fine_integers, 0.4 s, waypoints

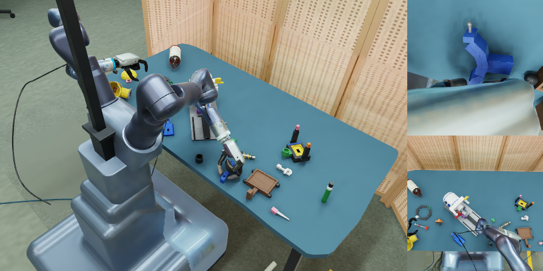R 238 -261 18, -45 3 -89, 27 -95 -17, 24, tips -10 92 117, -27 113 147, -30 77 98, -43 78 81, -58 81 72. L 339 373 128, 37 -45 -82, 93 13 35, 57, tips -2 84 128, 14 128 150, 17 78 90, 32 83 76, 51 85 69. Camera -399 -758 994, 52 50 -69, 70 -71 1
23823,-26118,1794,-29218,-4721,6838,2380,-1012,9248,11745,-2708,11298,14668,-2967,7655,9772,-4279,7825,8127,-5837,8105,7214,33883,37349,12772,17513,18211,-943,5671,-163,8362,12830,1435,12789,14989,1683,7819,9041,3181,8330,7577,5054,8546,6852

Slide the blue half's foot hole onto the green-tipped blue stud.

23781,-26173,1623,-29137,-4741,6886,0,-920,9421,11370,-2691,10875,14521,-2967,7655,9771,-4286,7824,8143,-5836,8105,7212,33896,37346,12778,17517,18214,-920,5982,-169,8408,12779,1438,12765,14987,1683,7819,9041,3181,8331,7577,5054,8546,6852
